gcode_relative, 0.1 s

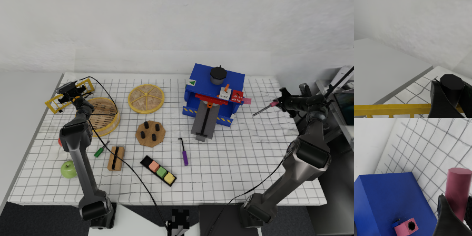R 460 -479 198, 65 15 -75, -62 -48 -63, 20. L 592 595 133, 71 70 -10, 70 -71 0, 22. Camera -104 22 910, 55 -2 -84, 0 -100 2

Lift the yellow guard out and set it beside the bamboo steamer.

T1 G91 G1 X0.0 Y0.0 Z0.0 A0.0 B0.0 C0.0 S0.0
T2 G91 G1 X0.5 Y-0.5 Z-1.0 A0.0 B0.0 C0.0 S0.0
